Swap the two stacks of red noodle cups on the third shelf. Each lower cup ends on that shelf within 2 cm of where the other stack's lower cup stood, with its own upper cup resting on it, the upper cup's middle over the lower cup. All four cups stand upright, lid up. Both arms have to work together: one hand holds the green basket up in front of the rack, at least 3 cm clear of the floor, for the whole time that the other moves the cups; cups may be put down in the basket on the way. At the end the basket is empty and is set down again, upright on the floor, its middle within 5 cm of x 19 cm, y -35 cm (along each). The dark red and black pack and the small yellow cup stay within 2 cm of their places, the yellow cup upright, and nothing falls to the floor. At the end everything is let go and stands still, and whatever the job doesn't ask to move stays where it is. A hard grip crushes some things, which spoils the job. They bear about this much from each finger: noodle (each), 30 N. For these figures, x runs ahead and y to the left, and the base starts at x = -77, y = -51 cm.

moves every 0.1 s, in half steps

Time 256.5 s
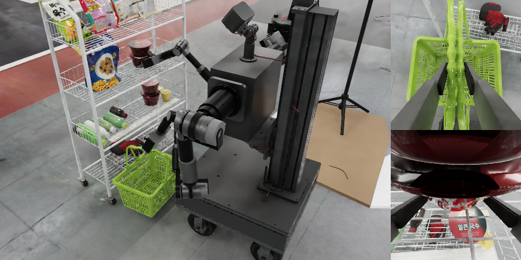C534 R423714732432548555563500578082e540737687 L436781609456587523546499589022e483759515 E500552

R513498490
R516494488
R513496490
R509498492
R504498495
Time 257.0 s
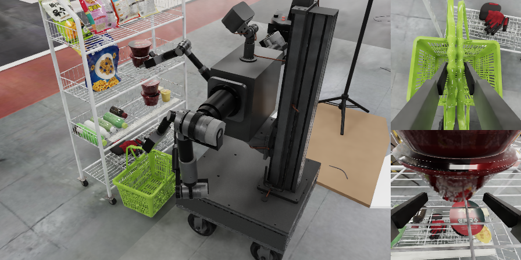C534 R426713729432549555563500578082e542739686 L436781609456587523546499589022e483759515 E500552

hold
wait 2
R509494495501500502500
R516486488504500502500
R535480472506500506500
R552476459508502509500
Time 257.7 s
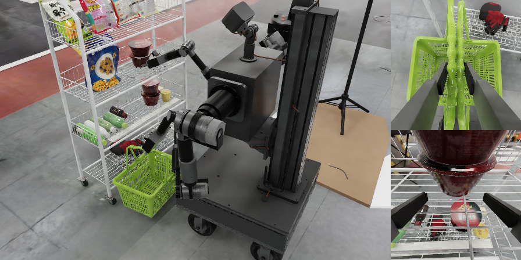C534 R430710725430545556562500578082e543740685 L436781609456587523546499589022e483759515 E500552

R570486442507504508500
R585496428504506507500
R587496424505506509500
R587500424507506508500
R570518442505506504500
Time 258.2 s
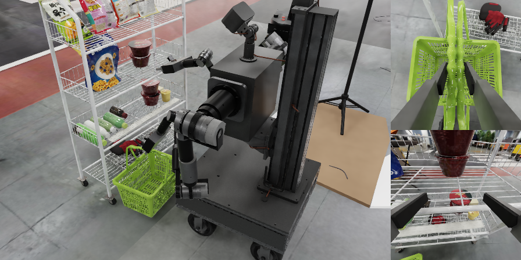C534 R454708706431536563568499574082e558751675 L436781609456587523546499589022e483759515 E500552

R552532455502506503500
R533562473502506503500
R517586482501504502500
R510612494502504499500e588530475
R503630498502506499500e589526474
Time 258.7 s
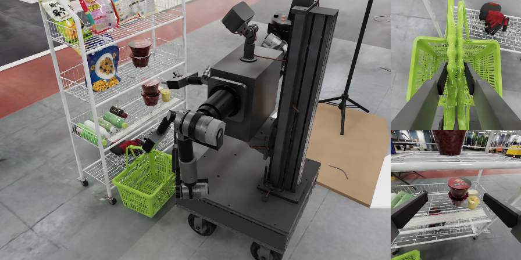C534 R460728701434532568572500570082e576759669 L436781609456587523546499589022e483759515 E500552

R505640497499506498500
R503636498501506497500
R496618509501506497500
R487598517500504500500
R472574535502504499500
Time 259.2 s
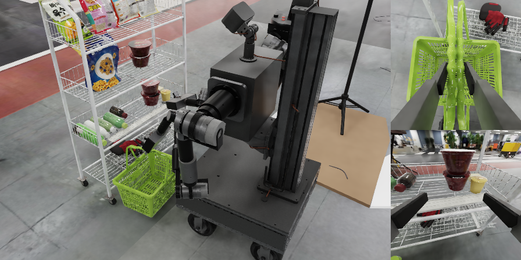C534 R458759704438532571575500566082e587761667 L436781609456587523546499589022e483759515 E500552

R455554550502504499500
R448536561501504502500e459492513
R443522565501504502500e453490514
R460514545
R477508528
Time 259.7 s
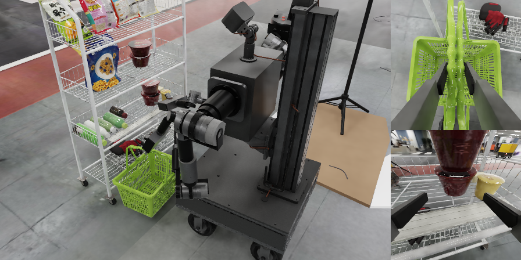C534 R446767718440531573577499564082e579760671 L436781609456587523546499589022e483759515 E500552

R488502512
R498500504
hold
hold
R496506505
R492510510500502500500
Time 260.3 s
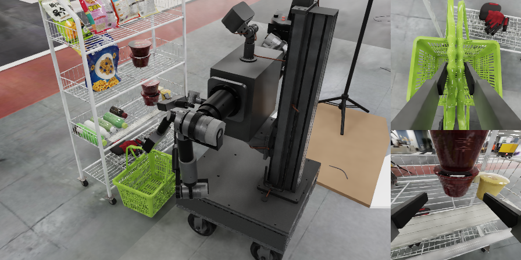C534 R445768719439531573577499564082e578759672 L436781609456587523546499589022e483759515 E500552

R485520521498502497500
R477528528495502496500
R473530533496502498500
R471532534496502498500
R475528532496502498500
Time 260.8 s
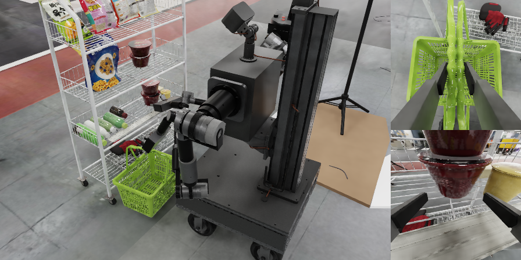C534 R439775726442535574578499562082e572757675 L436781609456587523546499589022e483759515 E500552

R479522527498500497500
R483518522
R485514521
R487510517
R489508513
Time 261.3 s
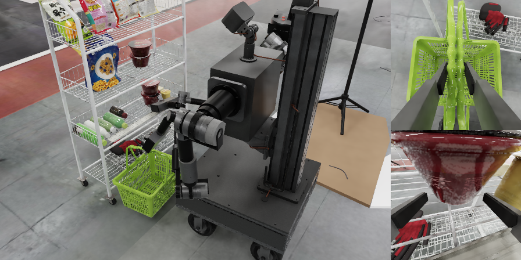C534 R434780732442537573578498562082e567755677 L436781609456587523546499589022e483759515 E500552

R494504506
hold
hold
hold
R499502505
R493502509
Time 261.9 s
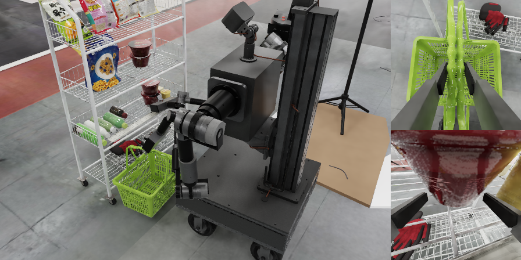C534 R433780733442536573578498562082e566755678 L436781609456587523546499589022e483759515 E500552

R487500510
R483500510499500503500
R477500504501498502500
R473500502503496501500
R472500500
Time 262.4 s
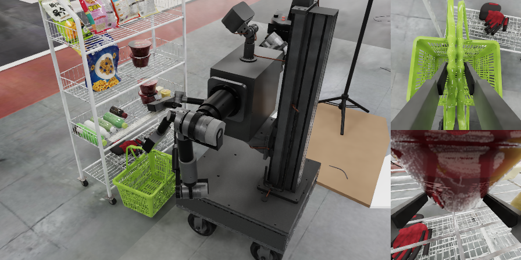C534 R428780735441535573577499563082e562753679 L436781609456587523546499589022e483759515 E500552

R472498500501498502500
R472498500502496503500
R473500502504496502500
R479500501
R486500499
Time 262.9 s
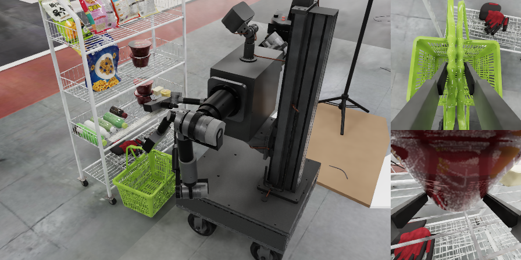C534 R421781736439533572576500565082e557750679 L436781609456587523546499589022e483759515 E500552

R493500500
hold
hold
hold
R498502501
R497504502
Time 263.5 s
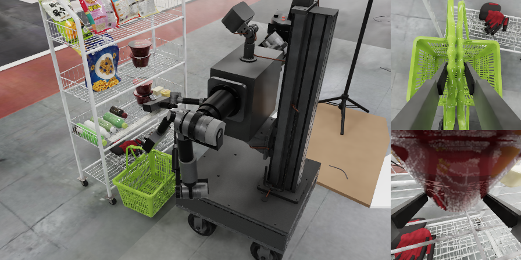C534 R420781736439533572576500565082e556750679 L436781609456587523546499589022e483759515 E500552

R497502502501498502500
R497504502
R498502504
R495498503503500501500
R496498505
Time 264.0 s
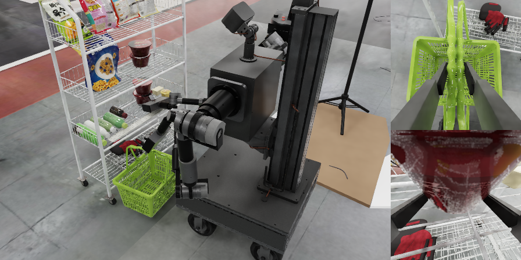C534 R419781736438532571575500566082e555750680 L436781609456587523546499589022e483759515 E500552

R497498502501500502500
R496496505
R496496505501500502500
R496498505
R495498503503500501500
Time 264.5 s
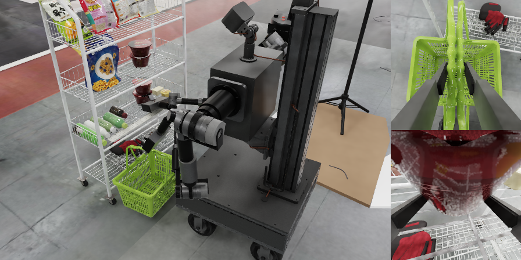C534 R418780737437530572575500566082e554749680 L436781609456587523546499589022e483759515 E500552

R495498503
R495496503
R495496503
R493496504501500502500
R494496506
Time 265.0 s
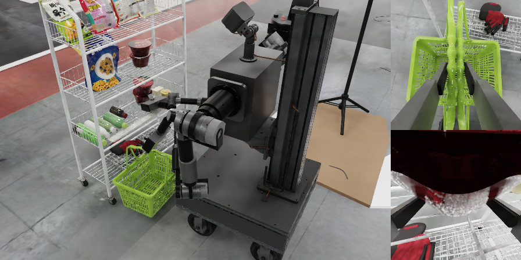C534 R417780738437529572575500566082e553748680 L436781609456587523546499589022e483759515 E500552

R497498502
R497498502501500502500
R496496505
R496496505503500501500
R493496504
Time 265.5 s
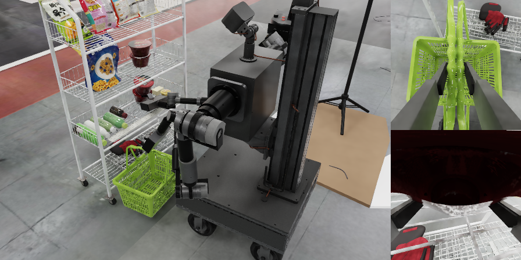C534 R416779739437528573575499566082e552748681 L436781609456587523546499589022e483759515 E500552

R495498503
hold
hold
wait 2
R500500500501500502495
R500500500501500502495
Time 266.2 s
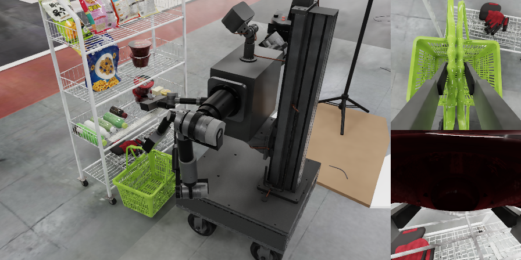C534 R416778739437527573575500566081e552748681 L436781609456587523546499589022e483759515 E500552

hold
hold
hold
R500500500501500502508
R502498499
R503496498502500503500
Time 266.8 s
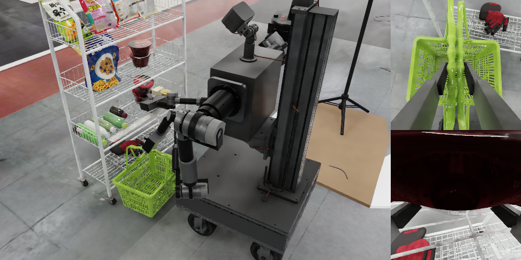C534 R415777739436526573575500566081e552748681 L436781609456587523546499589022e483759515 E500552

R503494498506500506500
R504492495506500506500
R505492492505500504500
R507490491505500504500
R508490490
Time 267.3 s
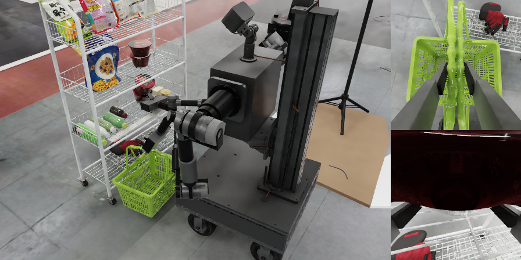C534 R417775737435520574575500566081e554749680 L436781609456587523546499589022e483759515 E500552

R508494493502500503500
R504496495
hold
hold
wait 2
R500500493
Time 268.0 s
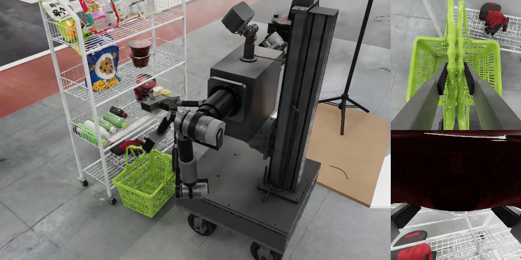C534 R417774736435518574575501566081e555750680 L436781609456587523546499589022e483759515 E500552

R499500487500498500500
R497500467499496498500
R495500454499494498500
R493500439500492500500
R495500430499490498500
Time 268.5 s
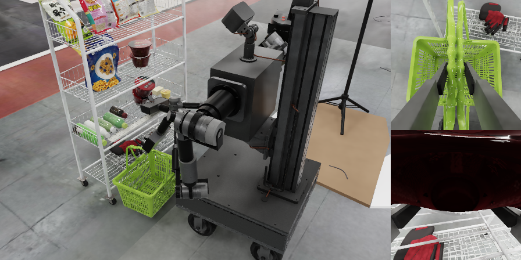C534 R416774726432519571572500569081e556751677 L436781609456587523546499589022e483759515 E500552

R492500425499490498500
R493500427499492498500
R493500430499490498500
R495498433500490500500
R494502448499494498500
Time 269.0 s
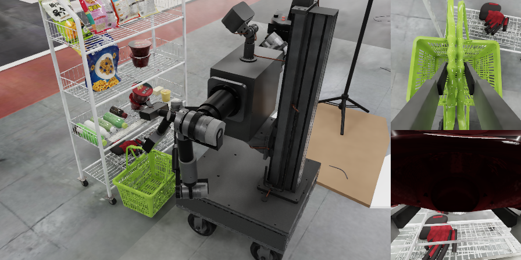C534 R415773709427520565566500575081e559753671 L436781609456587523546499589022e483759515 E500552

R494506459498494497500
R492514475494496494500
R489522486491496489500
R492518491489498486500
R495512496487500487500
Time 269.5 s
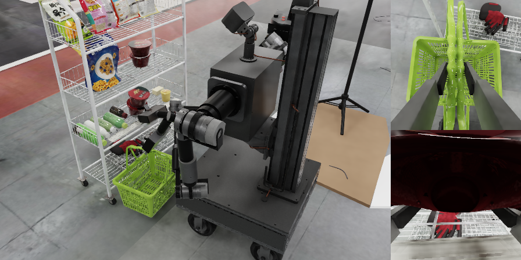C534 R413778702427531560563499578081e557752668 L436781609456587523546499589022e483759515 E500552

R497510499486500485500
R498508501486500485500
R497508499488500488500
R498510501491500489500
R500508500493500492500
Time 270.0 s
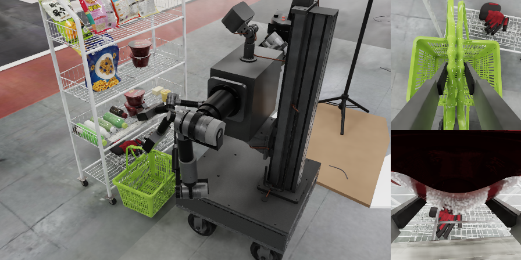C534 R412781702431547556563499578080e553750669 L436781609456587523546499589022e483759515 E500552

R500506500496500493500
R500504500
hold
hold
hold
R500502500500500500514
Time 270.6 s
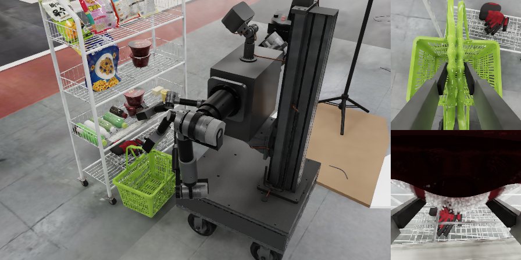C534 R412781702432549555563499578080e552750669 L436781609456587523546499589022e483759515 E500552

hold
hold
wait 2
R503500498
R506498494
R511494491498500501500
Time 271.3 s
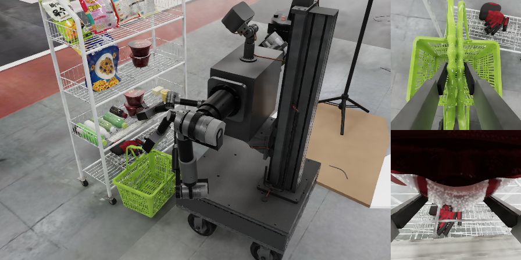C534 R413780701433549555563499578082e552750669 L436781609456587523546499589022e483759515 E500552

R514490489
R513492490
R509494492
R504496495
hold
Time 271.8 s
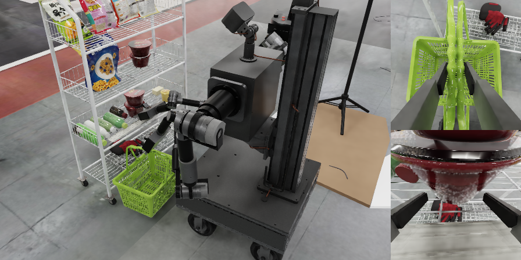C534 R415779699432549555563500578082e555752667 L436781609456587523546499589022e483759515 E500552

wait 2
R509492495502500503500
R517484490504500507500
R537472476507500508500
R557464466508502509500
R584464457509506511500
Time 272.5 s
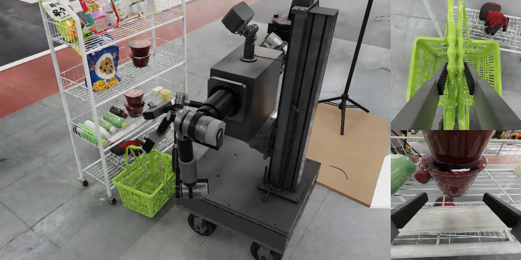C534 R425771693430541558564500577082e564756664 L436781609456587523546499589022e483759515 E500552

R604468451508508509500
R595462459507508508500
R582450469505506509500
R560432487503504505500
R542412503
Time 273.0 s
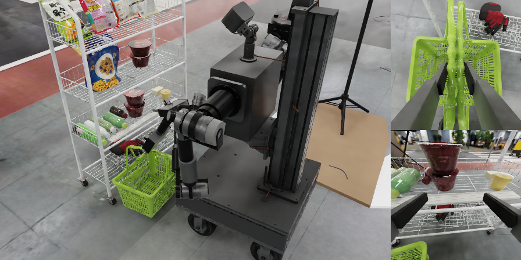C534 R446759685432534564568500573082e580761658 L436781609456587523546499589022e483759515 E500552

R529386517501500502500
R523372526501498502500
R520366530
R522364529500498504500
R519368528e438480502
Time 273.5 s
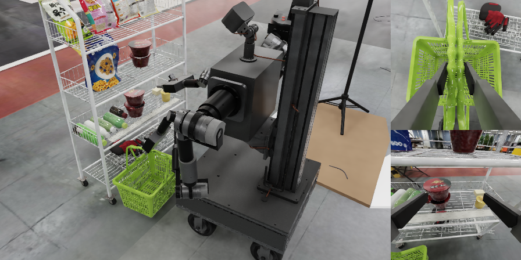C534 R454722693431533564567499574082e570758661 L436781609456587523546499589022e483759515 E500552

R518372529e428474504
R502400534499498503500
R485422542500496504500
R465454558501496502500
R446470572502496503500
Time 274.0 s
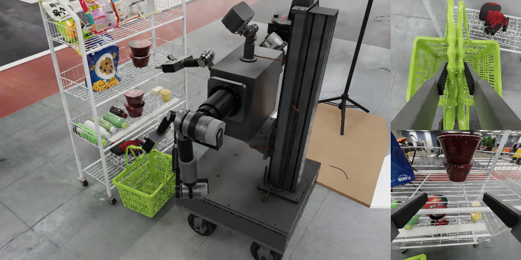C534 R450702705428532562565500576082e555751667 L436781609456587523546499589022e483759515 E500552

R441488577501496502500
R440498576500496500500
R459498555
R476498533501498502500
R489500513
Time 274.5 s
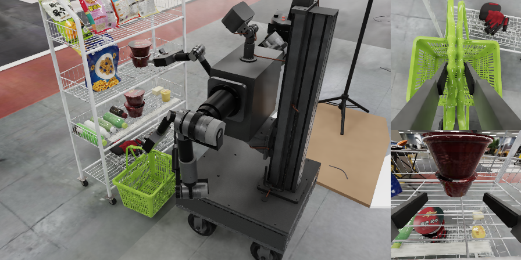C534 R439701718425530559562500578082e550747676 L436781609456587523546499589022e483759515 E500552

R500502504
hold
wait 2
R495504503
R490510506499500498500
R482522516498500497500
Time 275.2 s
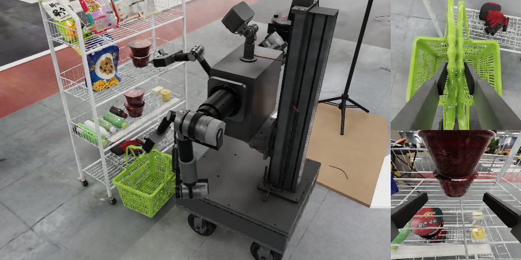C534 R438702719426531559562500578082e550747677 L436781609456587523546499589022e483759515 E500552

R474530523497500495500
R470536527497500495500
R468534529495500496500
R472530524
R476522519499500498500
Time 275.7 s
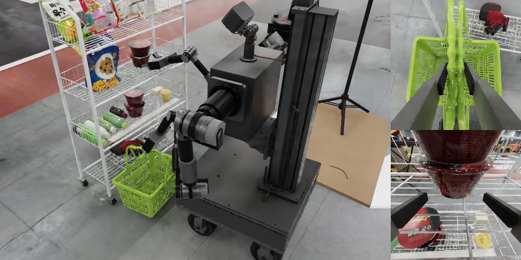C534 R430710726427535558562499578082e549746679 L436781609456587523546499589022e483759515 E500552

R480520517
R482518516
R485512514
R488510512
R494506506
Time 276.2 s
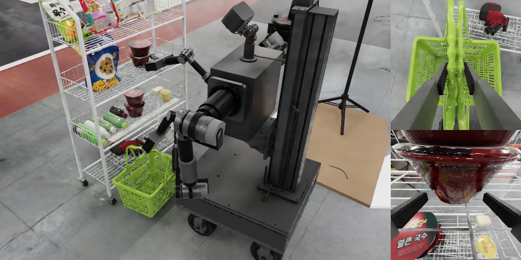C534 R425714730427535558562499579082e548745681 L436781609456587523546499589022e483759515 E500552

hold
hold
hold
R497500502
R496500505
R496500505
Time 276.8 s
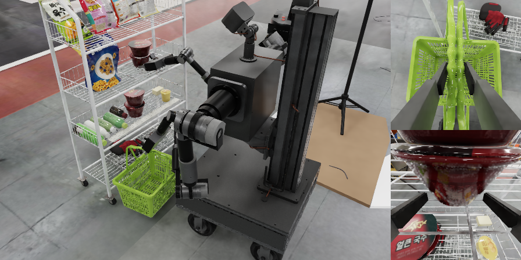C534 R424714730427535558562500579082e548744681 L436781609456587523546499589022e483759515 E500552

R494500506
R493500504
R495500503
R495500503
R493500504501498502500
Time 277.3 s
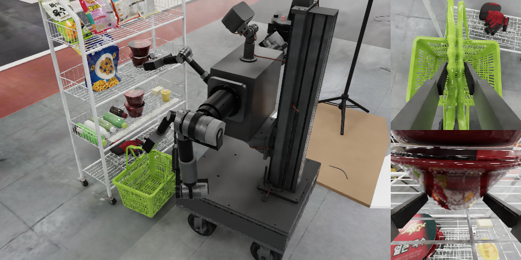C534 R423714731427535558562500578082e547744682 L436781609456587523546499589022e483759515 E500552

R494500506
R496500505
R495500503
R495500503
R494500506
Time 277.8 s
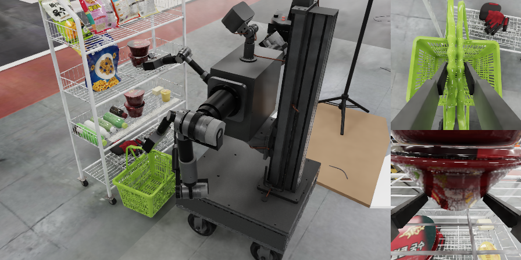C534 R421714733426535558561500579082e547743683 L436781609456587523546499589022e483759515 E500552

R494500506501500502500
R496500505
R495500503
R493500504
R493500504
